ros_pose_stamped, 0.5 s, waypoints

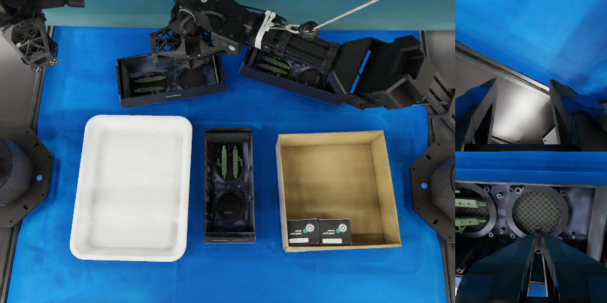R 242 87 79, 6 13 -99, 20 -97 -12, 3. L 223 362 138, -1 0 -100, -85 -52 1, 40. Camera -169 -19 823, 29 3 -96, 4 -100 -2
right_pose: {position: {x: 0.2416, y: 0.0874, z: 0.0793}, orientation: {x: -0.992, y: -0.099, z: -0.038, w: 0.064}}
right_gripper: {position: 0.0029}
left_pose: {position: {x: 0.2229, y: 0.3621, z: 0.1378}, orientation: {x: 0.872, y: -0.489, z: -0.006, w: 0.002}}
left_gripper: {position: 0.0400}

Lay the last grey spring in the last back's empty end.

right_pose: {position: {x: 0.2381, y: 0.0870, z: 0.0255}, orientation: {x: -0.994, y: -0.099, z: -0.026, w: 0.044}}
right_gripper: {position: 0.0000}
left_pose: {position: {x: 0.2231, y: 0.3620, z: 0.1379}, orientation: {x: 0.873, y: -0.488, z: -0.006, w: 0.001}}
